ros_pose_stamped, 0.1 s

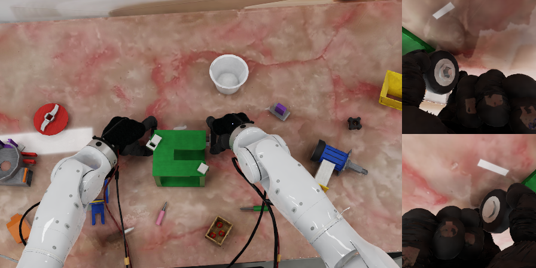R 496 -102 20, -11 51 -85, -97 12 20, 49, tips 1 -116 203, 0 -180 202, 8 -122 129, 21 -120 123, 32 -118 111. L 516 73 17, -8 -71 -70, 100 -10 -1, 49, tips -18 113 192, -16 177 195, -1 122 126, 9 123 120, 18 125 100. Camera 79 -20 1214, 34 -3 -94, -9 -100 0
right_pose: {position: {x: 0.4956, y: -0.1021, z: 0.0201}, orientation: {x: -0.620, y: 0.736, z: 0.240, w: 0.127}}
right_gripper: {position: 0.0488}
right_thumb: {thumb_x: 0.0011, thumb_y: -0.1158, thumb_z: 0.2027}
right_index: {index_x: 0.0001, index_y: -0.1800, index_z: 0.2022}
right_middle: {middle_x: 0.0082, middle_y: -0.1217, middle_z: 0.1294}
right_ring: {ring_x: 0.0212, ring_y: -0.1203, ring_z: 0.1232}
right_little: {little_x: 0.0315, little_y: -0.1179, little_z: 0.1112}
left_pose: {position: {x: 0.5164, y: 0.0730, z: 0.0173}, orientation: {x: 0.682, y: 0.620, z: -0.290, w: 0.257}}
left_gripper: {position: 0.0494}
left_thumb: {thumb_x: -0.0182, thumb_y: 0.1126, thumb_z: 0.1918}
left_index: {index_x: -0.0161, index_y: 0.1768, index_z: 0.1952}
left_middle: {middle_x: -0.0008, middle_y: 0.1218, middle_z: 0.1255}
left_ring: {ring_x: 0.0088, ring_y: 0.1228, ring_z: 0.1197}
left_little: {little_x: 0.0178, little_y: 0.1246, little_z: 0.1004}

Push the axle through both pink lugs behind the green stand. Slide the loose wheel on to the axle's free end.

right_pose: {position: {x: 0.4956, y: -0.0945, z: 0.0201}, orientation: {x: -0.621, y: 0.735, z: 0.242, w: 0.127}}
right_gripper: {position: 0.0368}
right_thumb: {thumb_x: 0.0008, thumb_y: -0.1158, thumb_z: 0.2027}
right_index: {index_x: -0.0004, index_y: -0.1806, index_z: 0.2024}
left_pose: {position: {x: 0.5164, y: 0.0730, z: 0.0174}, orientation: {x: 0.682, y: 0.620, z: -0.290, w: 0.257}}
left_gripper: {position: 0.0374}
left_thumb: {thumb_x: -0.0186, thumb_y: 0.1130, thumb_z: 0.1917}
left_index: {index_x: -0.0166, index_y: 0.1775, index_z: 0.1954}
